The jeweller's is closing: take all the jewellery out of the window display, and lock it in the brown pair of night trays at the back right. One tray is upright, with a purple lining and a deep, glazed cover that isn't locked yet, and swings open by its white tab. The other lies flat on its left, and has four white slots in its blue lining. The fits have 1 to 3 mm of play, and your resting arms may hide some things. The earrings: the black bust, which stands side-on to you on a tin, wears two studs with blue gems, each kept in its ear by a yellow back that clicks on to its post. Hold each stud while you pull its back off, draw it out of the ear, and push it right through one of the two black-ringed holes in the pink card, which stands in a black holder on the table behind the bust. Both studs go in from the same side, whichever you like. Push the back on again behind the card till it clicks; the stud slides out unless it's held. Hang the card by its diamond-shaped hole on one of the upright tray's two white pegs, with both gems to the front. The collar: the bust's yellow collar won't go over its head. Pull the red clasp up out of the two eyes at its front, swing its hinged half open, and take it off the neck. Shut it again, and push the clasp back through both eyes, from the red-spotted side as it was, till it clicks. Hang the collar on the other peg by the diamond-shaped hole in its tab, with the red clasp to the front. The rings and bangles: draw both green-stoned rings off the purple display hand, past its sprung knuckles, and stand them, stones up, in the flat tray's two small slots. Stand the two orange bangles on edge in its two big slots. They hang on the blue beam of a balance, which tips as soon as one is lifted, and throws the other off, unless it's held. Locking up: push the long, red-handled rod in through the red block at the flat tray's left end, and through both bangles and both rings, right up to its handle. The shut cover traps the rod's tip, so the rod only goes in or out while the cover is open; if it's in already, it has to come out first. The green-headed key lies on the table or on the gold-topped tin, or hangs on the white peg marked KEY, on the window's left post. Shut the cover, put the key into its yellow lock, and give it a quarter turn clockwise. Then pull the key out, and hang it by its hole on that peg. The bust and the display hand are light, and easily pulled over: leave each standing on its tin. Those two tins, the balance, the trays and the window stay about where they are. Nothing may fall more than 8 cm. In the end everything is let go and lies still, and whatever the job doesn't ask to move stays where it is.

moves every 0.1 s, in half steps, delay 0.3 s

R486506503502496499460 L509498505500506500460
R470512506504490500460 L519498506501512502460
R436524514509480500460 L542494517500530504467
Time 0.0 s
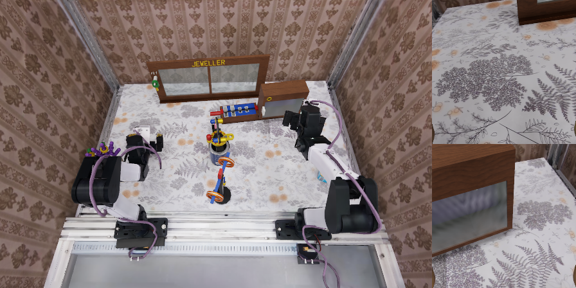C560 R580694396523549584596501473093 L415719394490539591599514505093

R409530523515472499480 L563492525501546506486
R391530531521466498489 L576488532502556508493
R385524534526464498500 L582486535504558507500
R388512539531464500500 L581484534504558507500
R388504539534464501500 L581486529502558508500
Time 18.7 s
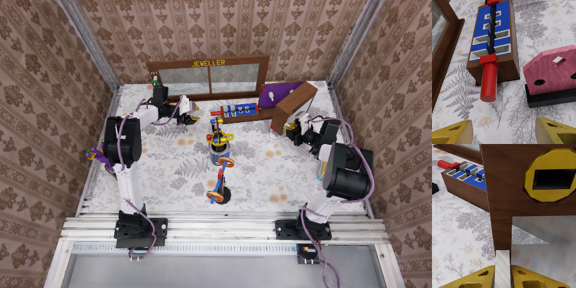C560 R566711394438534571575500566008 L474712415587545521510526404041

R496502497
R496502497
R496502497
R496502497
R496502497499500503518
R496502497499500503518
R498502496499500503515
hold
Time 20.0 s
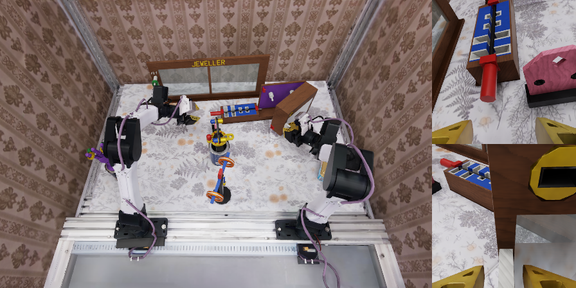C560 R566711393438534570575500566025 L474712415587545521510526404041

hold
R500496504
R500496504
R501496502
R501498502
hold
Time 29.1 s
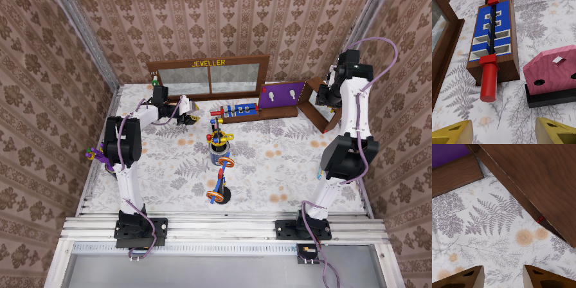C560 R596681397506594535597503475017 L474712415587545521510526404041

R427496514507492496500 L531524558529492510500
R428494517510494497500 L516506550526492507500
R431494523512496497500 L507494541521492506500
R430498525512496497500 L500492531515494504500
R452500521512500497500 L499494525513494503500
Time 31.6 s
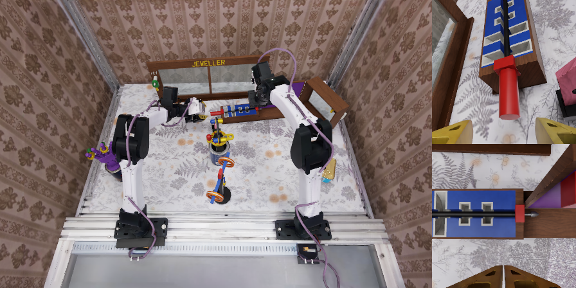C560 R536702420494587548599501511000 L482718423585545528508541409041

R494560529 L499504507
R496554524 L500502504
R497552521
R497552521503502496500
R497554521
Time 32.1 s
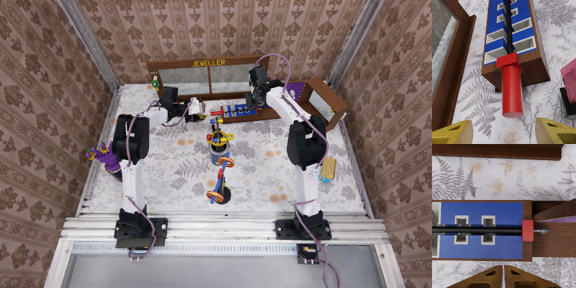C560 R534708424493587549599502511000 L482718424584545530509542410041

R496556520
R497558517
R500554513497504495500
R501546511497504495500
R503542510498504496500
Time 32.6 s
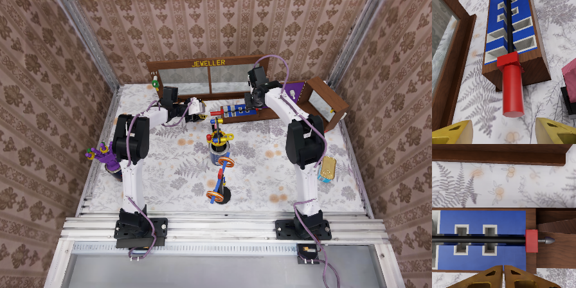C560 R533710426493586551599502511000 L482718424584545530509543410041

R503538510
R503536510
R503536510
R503536510
R503536510
R503536510
R504534507
R504526503
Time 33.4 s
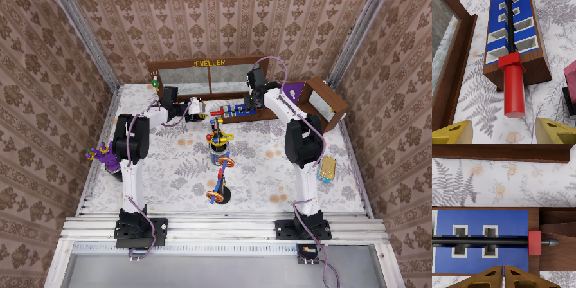C560 R533712426493586550599502511000 L482718424584545530509543410041

R503514501
R501504502
R501504502
R502504499
R501504497
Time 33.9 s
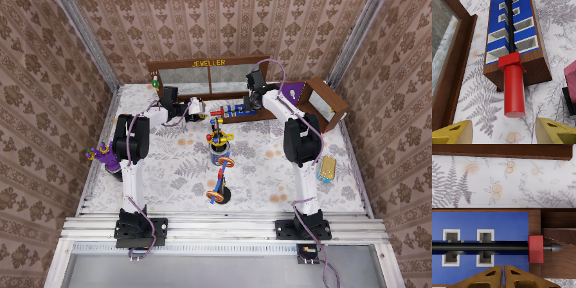C560 R533716427494587550599500511000 L482718424584545530509543410041

R501504497
R501506497
R501504497
R501504497
R501504497
R501504497
R501504497
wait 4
R500506500 L503504501
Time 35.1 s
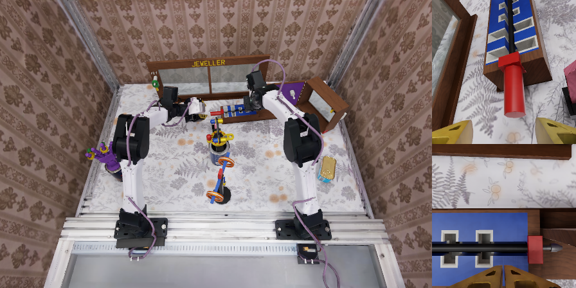C560 R534716427495587550599500510000 L482718424584545530509543410041

R502512499 L505506502
R502522499501502497500 L512512501499502503500
R502524499 L514514502
R503520501 L514514502
R502514504 L512516501
R503508505 L510514502
R501506506 L511514504
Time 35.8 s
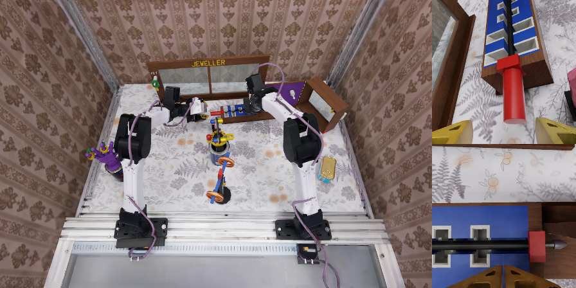C560 R534720426496587549600499509000 L484719424584546529508543410041

R503506505 L508508503501500502500
R503504505 L508506503
R502502504 L506506504
R502502504 L504506503
R504502503 L501504502
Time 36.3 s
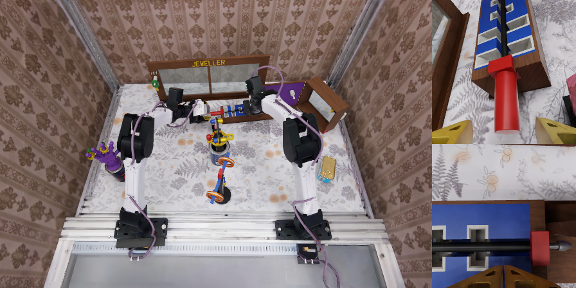C560 R534722426496587550600499509000 L486722424584547528507542410041

R503502501
R503502501
R503502501
R503502501
R503502501
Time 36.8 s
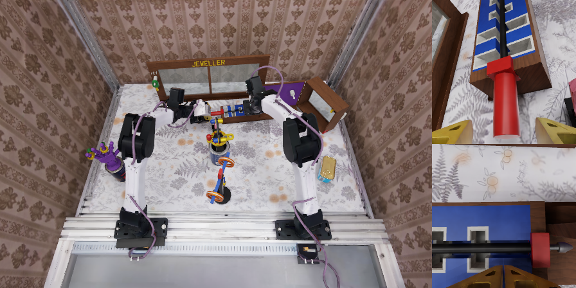C560 R534722427496586550600499509000 L487723425584547529507543410041

R503502501
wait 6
L503502501
L505504502
L511510504
L513514505
L515512504
L515510504
L514508506
L514508506
L513508505
L511508504
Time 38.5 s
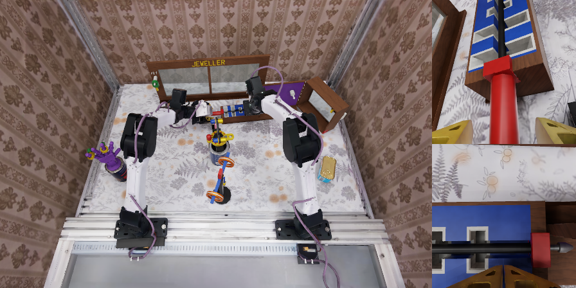C560 R534722427496586550600499509000 L489725425583547529507542410041

L508506503
L505502502
hold
hold
hold
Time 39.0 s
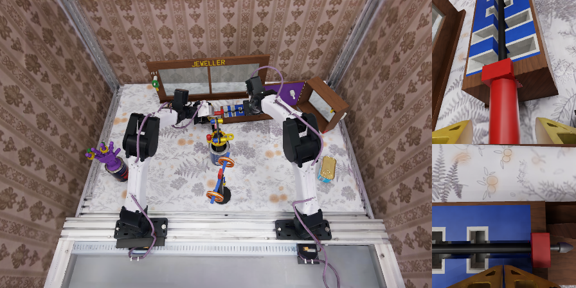C560 R534722427496586550600499509000 L491726426583547529507542410041

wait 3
R501502502 L501500502500500500460
R503504501500502500500 L499500503500500500460
R503510501 L498500501498500501481
R503514501 L500500500498500501481
R507522492495502498500 L500502500498500501481
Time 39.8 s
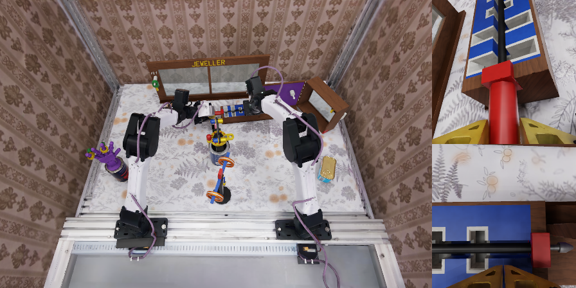C560 R534723427496586550600499509000 L491726426583547529507543410020

R512526483490502498500
R514532475487502495500
R519542466481504494500
R524552457476504492500
R528560448471504492500
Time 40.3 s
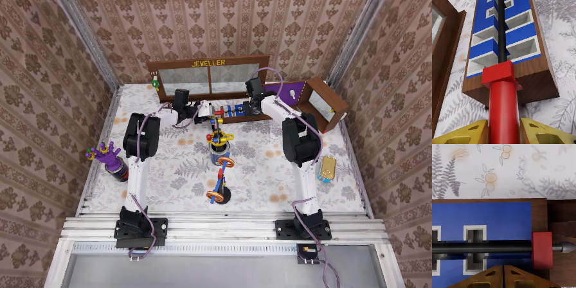C560 R534724426497587550600499509000 L491726426583547529507543410020

R531568440468504489500
R533576435465504488500
R534576434463504487500
R536582429460504486500
R539586425458504487500
R539590421457504485500
R542594417454504484500
R542594417454504484500
R543598414452504484500
R545602411452504484500
R545600411452504484500
R545602411452504484500
R545600411450504484500
R545600411450504484500
R545600411450504484500
R545602411449504483500
R545600411450504484500
R545600411450504484500
R545600411450504484500 L496502500
R545600411450504484500 L494500501
R545600411450504484500 L489500501
R545600411450504484500 L485500501
R545600411450504484500 L480500501
R545600411450504484500 L476500501
R545602411449504483500 L474500497
R545600411449504483500 L470500497
R544600409450504484500 L465500497
R545600411450504484500 L462500496
R545600411450504484500 L457500494
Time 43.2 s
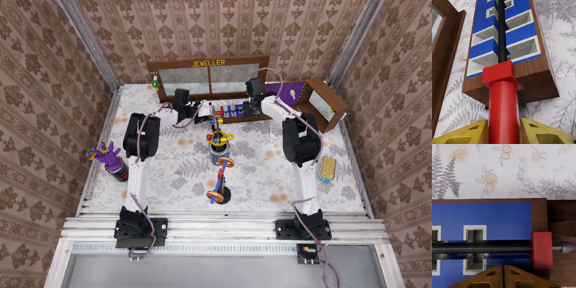C560 R534724427497586550600499509000 L491726426583547528507543410020

R545602411449504483500 L457500494499498498490
R545600411450504484500 L454502493
R545600411450504484500 L448502494
R545600411450504484500 L500500500500500500490
R545600411450504484500
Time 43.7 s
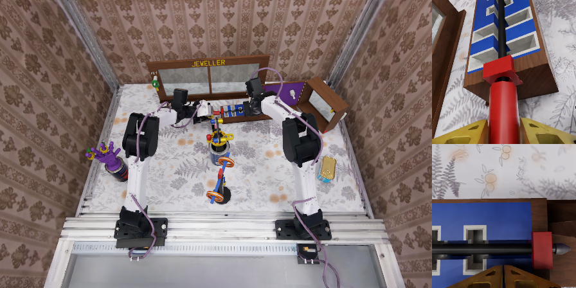C560 R534724427497586550600499509000 L490726426584546528506543410020

R545600411450504484500
R545600411450504484500 L491500504
R545600411450504484500 L491500504
R545600411452504484500 L490500503
R545600411449504483500 L487500504
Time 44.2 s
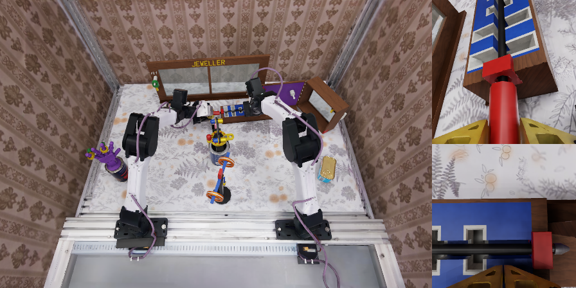C560 R534724427497586550600499509000 L490726426584546528506543410020

R545600411450504484500 L484500503
R545600411450504484500 L483500502
R545602411449504483500 L482500500
R545600411450504484500 L477500498
R545600411450504484500 L470500499
R545600411450504484500 L468500498
R545602411449504483500 L461500497
R545600411450504484500 L456500497
R545600411450506484500 L454500496
R545600411450504484500 L448502494
R545600411449504483500 L444502494499500498490
R545600411450504484500 L437504493
R545600411450504484500 L437504493
R545600411451504482500 L500500500500500500490
R545600411451504482500
R545600411449506483500
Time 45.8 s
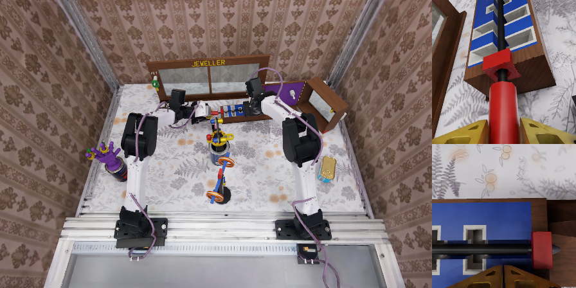C560 R534724426497586550600499509000 L488726426585545527506543410020

R545600411449506483500 L493500504
R545600411451504482500 L490500503
R545600411451504482500 L492500502
R545600411451506482500 L491498500
R545602411449506483500 L488498499
R545600411449504483500 L484498499498498501490
R545600411451504482500 L481498498
R545600411451504482500 L476498496
R545600411449506483500 L470498497
R545600411449506483500 L465498497
R545600411451504482500 L460500495
R545600411452504484500 L455500495497498499490
R545600411452506484500 L448500494
R545602411449506483500 L444502494498498496490
R545602411449504483500 L500500500500500500490
R545600411451504482500
R545600411451504482500
R545600411449504483500 L495500503
R545600411449504483500 L494500501
R545600411451506482500 L494500501
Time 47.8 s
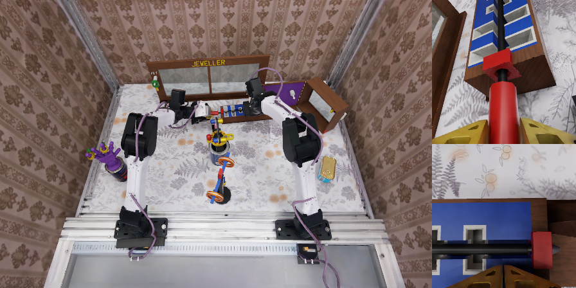C560 R534724426497586550600499509000 L488726426585545527506543410020

R545600411451504482500 L491500500
R545600411449506483500 L488500499
R545600411449506483500 L484500499498498501490
R545600411451504482500 L481500498
R545600411451504482500 L474500497
R545602411449504483500 L470500497
R545600411449506483500 L465500497
R545600411451506482500 L460502495497498499490
R545600411451504482500 L454502496498498496490
R545600411451506482500 L448504494
R545600411451506482500 L444506494497498495490
R545600411449504483500 L500500500500500500490
R545600411449504483500
R545600411451504482500 L496500502
R545600411449506483500 L496500502
R545600411449506483500 L496500502
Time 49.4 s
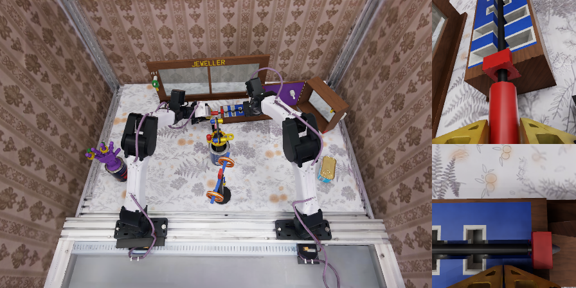C560 R534724426497586550600499509000 L488726426585544527506544410020

R545600411451504482500 L496500502
R545600411451504482500 L495500503
R545600411449504483500 L494500501501500497490
R545600411449504483500 L492502502502498495490
R545600411451506482500 L492502502501498493490
R545600411451504482500 L492504502502498490490
R545600411451504482500 L496502500503498496490
R545600411449504483500 L498498496502498504490
R545600411449506483500 L496496497502498508490
R545600411452504484500 L496494497501496511490
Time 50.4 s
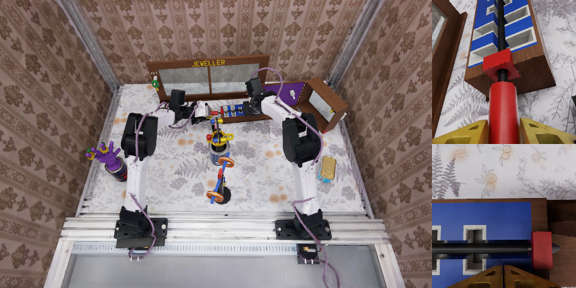C560 R534724426497586550600499509000 L488726426585544527506543410020

R545600411452504484500 L491498500500496504490
R545602411449504483500 L486500503501494497490
R545602411449504483500 L487502500501494493490
R545600411449504483500 L490504498503494487490
R545600411449504483500 L493502499500496496490
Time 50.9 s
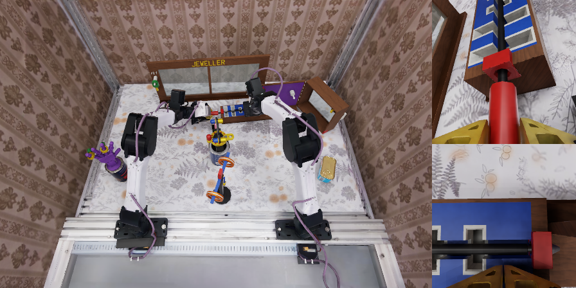C560 R534724426497586550600499509000 L488726426585545527506543410020

R545600411449504483500 L494498496498498505490
R545600411451506482500 L494496496496498511490
R545600411451504482500 L494494496495498518490
R545600411449504483500 L490496498498498510490
R545600411449504483500 L485500501500496500490
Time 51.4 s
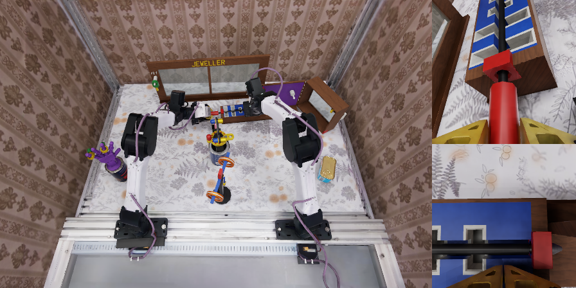C560 R534724426497586550600499509000 L488726426586543528507545411020

R545600411449504483500 L485504501503498492490
R545600411451504482500 L488508499503498487490
R545600411449504483500 L490504498501500493490
R545600411449504483500 L495500498500502500490
R545600411449504483500 L495498498499502507490
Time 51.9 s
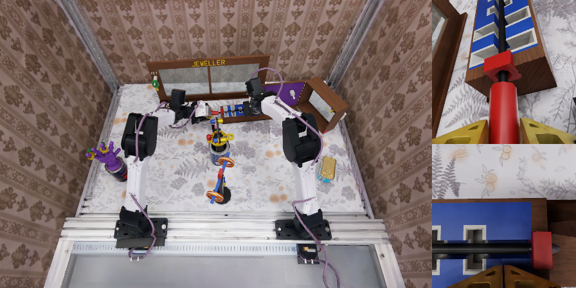C560 R534724426497586550600499509000 L488726426585544527506544410020

R545600411449504483500 L493494499498502514490
R545600411449504483500 L491498500499500507490
R545600411449504483500 L487502502503500501490
R545600411449506483500 L487506502505502493490
R545600411449506483500 L487508502507502488490
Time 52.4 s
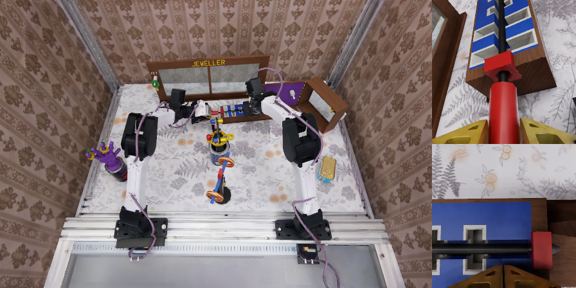C560 R534724427497586550600499509000 L488726426585545526506542410020

R545600411449504483500 L489506501506504490490
R545600411449504483500 L491502500505504496490
R545600411449504483500 L493498499503504505490
R545600411449504483500 L493496499501504511490
R545600411451504482500 L493498499502502508490
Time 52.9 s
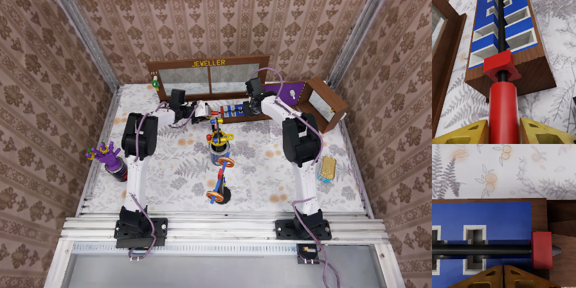C560 R534724427497586550600499509000 L488726426586544526506543410020

R545600411449504483500 L492500497504500505490
R545600411449504483500 L492502497507500501490
R545600411449504483500 L490504498508498498490
R545600411449506483500 L490504498508498498490
R545600411449504483500 L492502497505498497490
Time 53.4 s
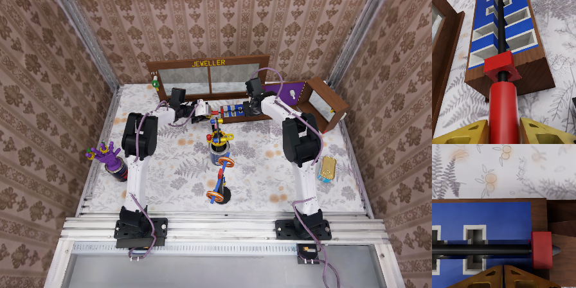C560 R534724427497586550600499509000 L488726426585546525505541409020

R545600411449504483500 L490500498
R545600411449504483500 L490500498
R545600411449504483500 L490500498
R545600411449504483500 L490500498
R545600411449504483500 L490500498
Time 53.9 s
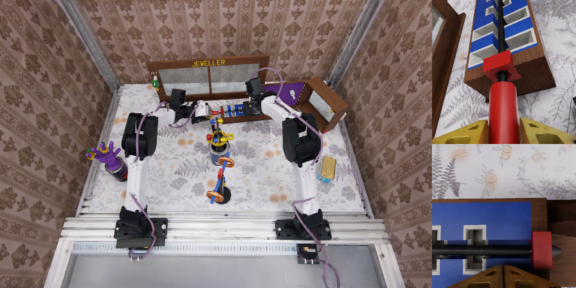C560 R534724427497586550600499509000 L488726426586545526505543410020

R545600411449504483500 L490500498
R545600411449504483500 L490500498
R545600411449504483500 L490500498
R545600411449504483500 L490500498
R545600411449506483500 L488496499
R545600411449504483500 L488494499
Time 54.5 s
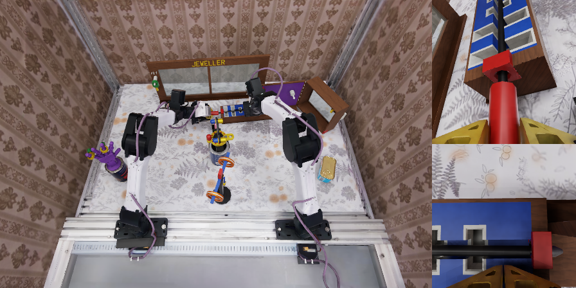C560 R534724427497586550600499509000 L488726426586543527506544410020

R545600411449504483500 L491486500502500499490
R545600411449504483500 L491480500503500496490
R545600411449504483500 L493472499505502496490
R545600411449504483500 L496464500505502493490
R545600411449504483500 L496462500505504493490
R545600411449504483500 L496460500505504493490
R545600411449504483500 L496460500505504493490
R545600411449504483500 L496460500505504493490
R545600411449504483500 L496460500505504493490
R545600411449504483500 L496460500505504493490
R545600411449504483500 L496460500505504493490
R545600411449504483500 L497462499505504493490
R545600411449504483500 L497462499505504493490
R545600411449504483500 L499464498505504493490
R545600411449504483500 L499466498505504493490
R545600411449506483500 L499466498505504493490
R545600411449504483500 L500466500505504493490
R545600411449504483500 L498468501505504493490
R545600411449504483500 L496472502505502496490
R545600411449504483500 L496474502
R545600411449504483500 L495476503504500498490
R545600411449504483500 L493480504504498498490
R545600411449504483500 L492484506502496499490
R545600411449504483500 L490486507503496501490
R545600411449504483500 L495488509504494503490
R545600411449504483500 L499490512504494505490
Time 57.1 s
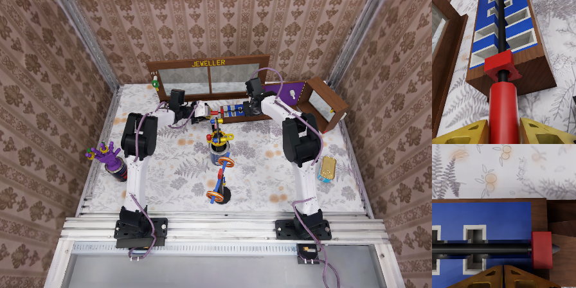C560 R534724427497586550600499509000 L487726426586543527506543410020

R545600411449504483500 L497494513503492505490
R545600411449504483500 L495496513504490507490
R545600411449504483500 L495500516502490508490
R545600411449504483500 L495502516503488510490
R545600411449504483500 L493504517503488510490
R545600411449504483500 L493504517503488510490
R545600411449504483500 L493504517503488510490
R545600411449504483500 L493504517503488510490
R545600411449504483500 L493504517503488510490
R545600411449504483500 L493504517503488510490
R545600411449504483500 L495504516502488508490
R545600411449504483500 L495504516502490508490
R545600411449504483500 L495504516502490508490
R545600411451504482500 L495504516504490507490
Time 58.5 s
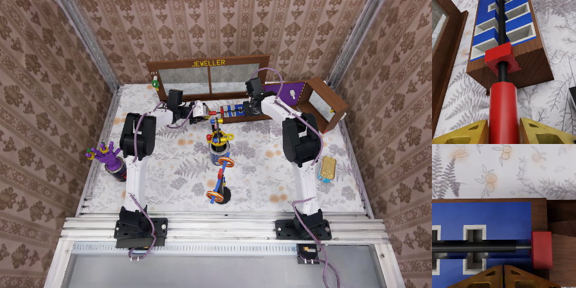C560 R534724427497586550600499509000 L486726426586544527507542409020

R545600411449504483500 L495504516504490507490
R545600411449506483500 L495504516504490507490
R545600411449504483500 L495504516504490507490
R545600411449504483500 L495504516504490507490
R545600411449504483500 L495504516502490508490
R545600411449504483500 L495504516504490507490
R545600411449504483500 L495504516504490507490
R545600411449504483500 L496504515504490507490
R545600411449504483500 L496504515503492505490
R545600411449504483500 L495504513503492505490
R545600411449504483500 L495504513503492505490
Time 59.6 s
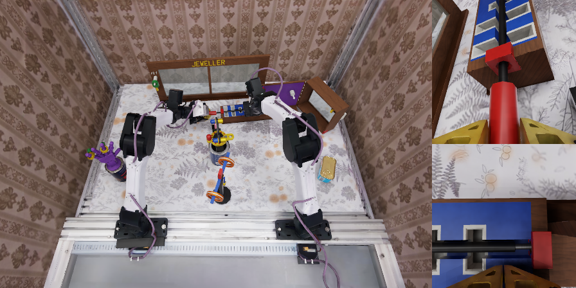C560 R534724427497586550600499509000 L486726426585545527507542409020

R544600409449504483500 L493504512502494504490
R545600411449504483500 L492504511502494504490
R545600411449504483500 L487502506503496501490
R545600411449504483500 L482502504502498499490
R545600411449504483500 L477502503
R545600411449504483500 L474504502501500497490
R545600411449504483500 L469504500502502495490
R545600411449504483500 L471504501
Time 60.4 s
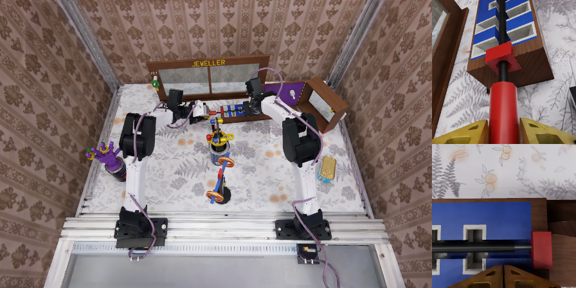C560 R534724427497586550600499509000 L485726426585545528508542409020

R544600409449504483500 L471504501
R544600409449504483500 L475502499503504496490
R545600411449504483500 L473502500505504496490
R545600411449504483500 L469502500504504494490
R544600409449504483500 L469504500502504495490
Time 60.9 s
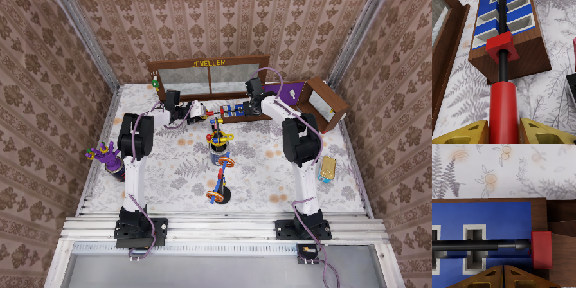C560 R534724427497586550600499509000 L482726426585545528508541409020

R544600409450504484500 L470504499503504496490
R544600409449504483500 L470504499503504496490
R544600409449504483500 L468504498
R544602409449504483500 L467504496
R544600409449504483500 L467504496
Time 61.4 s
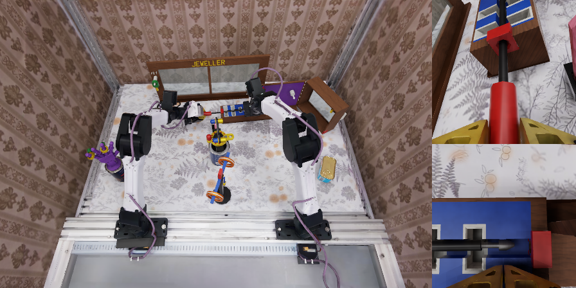C560 R534724427497586550600499509000 L479726426585544528508541409020

R544600409450504484500 L469504495
R544600409449504483500 L469504495
R544602409449504483500 L469504495
R544600409450504484500 L468504494
R544600409450504484500 L471504494
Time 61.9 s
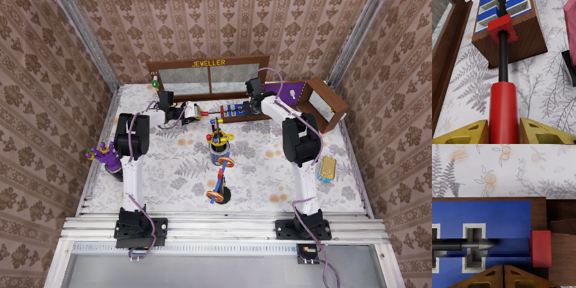C560 R534724427497586551600499509000 L476727426586543528508542410020

R544602409449504483500 L471504494
R544602409449504483500 L471504494
R544600409449504483500 L468504494
R544600409449504483500 L467506492
R544600409449504483500 L470504493
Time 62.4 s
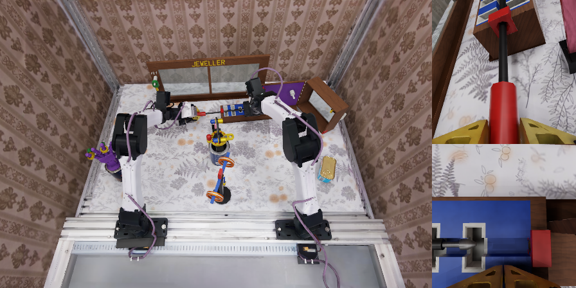C560 R534724427497586551600499509000 L472727426586543528508542410020

R544600409450504484500 L470504493
R544600409450504484500 L471506492
R544600409449504483500 L470506493
R544602409449504483500 L470506493
R544600409449504483500 L471506492
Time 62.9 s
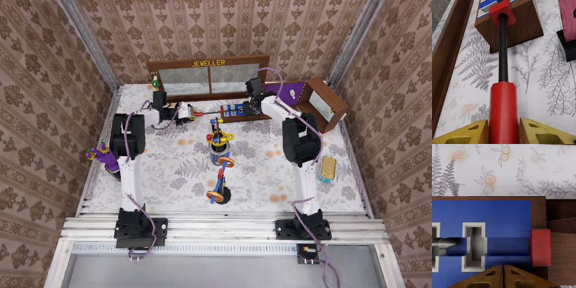C560 R534724427497586551600499509000 L469727426585543529508543410020

R544602407450504484500 L471506492
R544602409449504483500 L471506492
R544602409449504483500 L469506491
R544600409449504483500 L469506491
R544600407450504484500 L471506492
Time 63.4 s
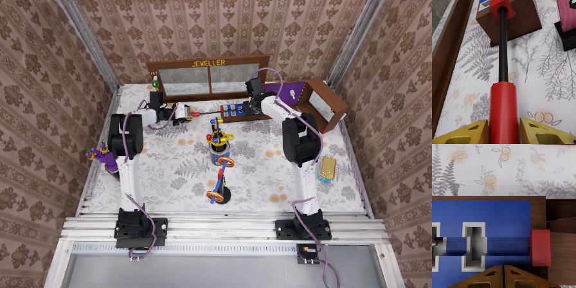C560 R534724427497586551600499509000 L465727426586543529508543410020

R544600407449504483500 L473506491
R544600409449504483500 L473506491
R544602409449504483500 L471506492
R544600407449504483500 L471506492
R544600409449504483500 L473506491
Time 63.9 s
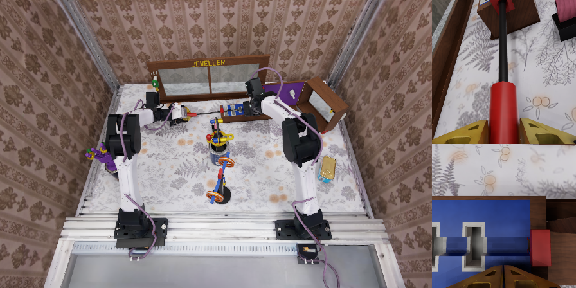C560 R534724427497586551600498509000 L461727425586543529508543410020

R544600409449504483500 L474506493
R544600407449504483500 L474506493
R544602407449504483500 L474506493
R544600409449504483500 L474506493
R544600409449504483500 L477506494
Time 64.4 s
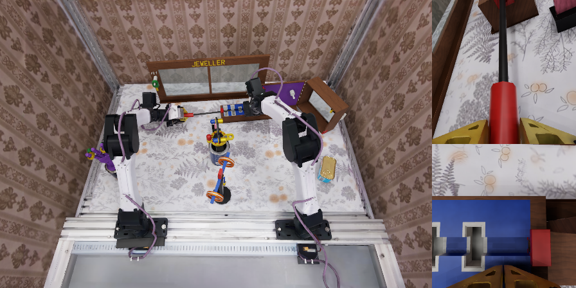C560 R534724427497586551600498509000 L458727425586543529509544410020

R544600407449504483500 L477504494
R544600409449504483500 L477504494
R544600409449504483500 L477504494
R544600407449504483500 L476504492
R544600407449504483500 L479504493
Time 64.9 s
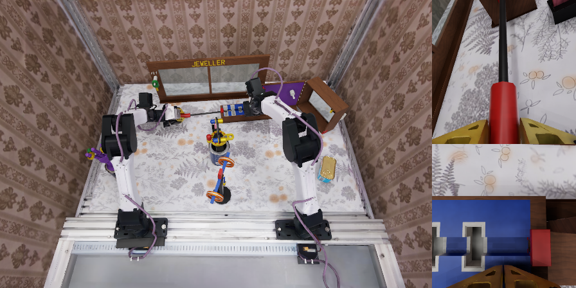C560 R534724427497586551600498509000 L454727425585543529509544410020

R544600409449504483500 L479506493
R544600409449504483500 L479504493
R544602407449504483500 L479504493
R544600409449504483500 L477506494
R544600407449504483500 L479506493496502495490
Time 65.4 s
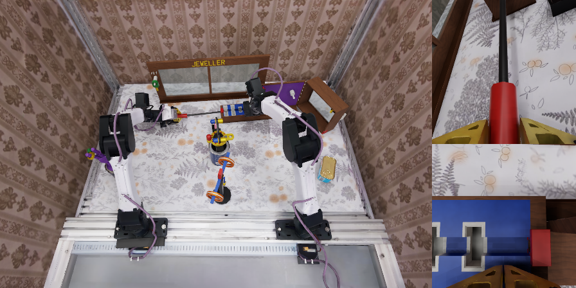C560 R534724427497586551600498509000 L450727424585544530509544411020

R544600409449504483500 L479506493496502495490
R544600409449504483500 L479506493496504495490
R544602407449504483500 L479504493496504495490
R544600409449504483500 L500500500500500500490
R544600409449504483500 L500500500500500500490
